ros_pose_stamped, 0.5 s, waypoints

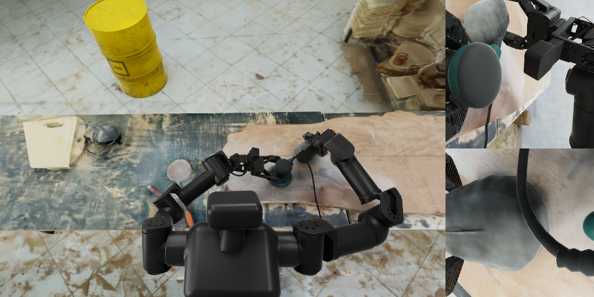R 529 -421 72, 40 -14 -90, 74 63 24, 78. L 377 -260 113, -4 -97 -23, -100 4 0, 61. Camera -93 5 1153, 49 3 -87, 1 -100 -3
right_pose: {position: {x: 0.5288, y: -0.4211, z: 0.0717}, orientation: {x: 0.430, y: 0.876, z: 0.029, w: 0.216}}
right_gripper: {position: 0.0778}
left_pose: {position: {x: 0.3766, y: -0.2599, z: 0.1128}, orientation: {x: 0.544, y: -0.565, z: 0.430, w: 0.447}}
left_gripper: {position: 0.0615}

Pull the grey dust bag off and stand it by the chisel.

right_pose: {position: {x: 0.5577, y: -0.4532, z: 0.0786}, orientation: {x: 0.432, y: 0.874, z: 0.032, w: 0.220}}
right_gripper: {position: 0.0534}
left_pose: {position: {x: 0.3766, y: -0.2601, z: 0.1129}, orientation: {x: 0.544, y: -0.565, z: 0.430, w: 0.447}}
left_gripper: {position: 0.0430}
